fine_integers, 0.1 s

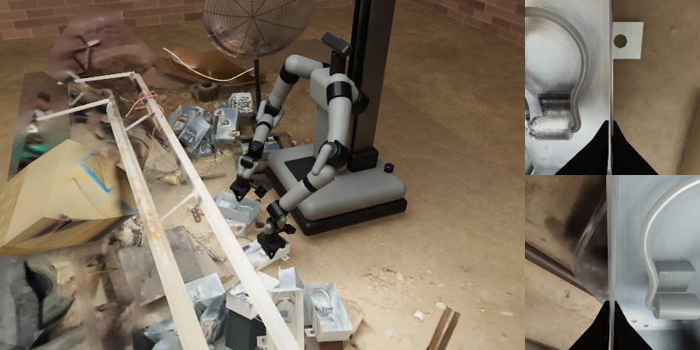R 393 -21 109, 13 -13 -98, 71 71 0, 2. L 360 287 44, -1 0 -100, -31 95 1, 2. Camera 832 1502 1317, -28 -78 -56, -94 34 0
39277,-2106,10931,11379,27373,-1061,191,36038,28682,4433,4956,-30932,-96,199

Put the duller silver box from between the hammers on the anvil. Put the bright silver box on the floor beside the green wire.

39024,-1796,10209,11296,27409,-1042,3134,35736,28701,3542,4824,-30947,-74,3180
